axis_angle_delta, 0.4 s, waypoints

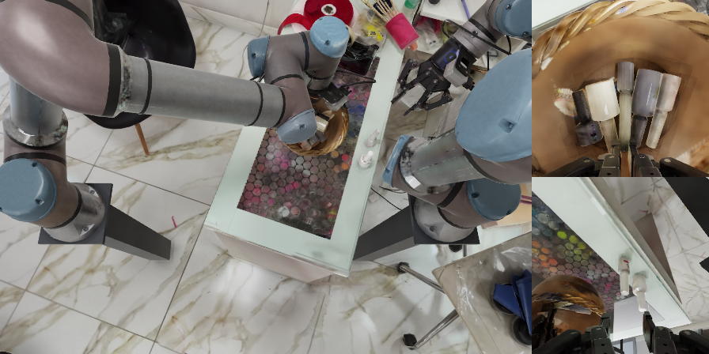R 233 -346 154, -41 56 -72, -81 -59 -1, 37. L 272 -113 49, 1 8 -100, -71 71 5, 10. Camera -206 -8 897, 33 -1 -95, 0 -100 1

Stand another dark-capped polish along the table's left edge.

right position: 0.0 0.0 0.0; rotation: -1.00 0.00 -0.07 0.1; gripper: 3.7
left position: 0.0 -1.2 4.5; rotation: -0.42 -0.32 -0.85 22.4; gripper: 0.0
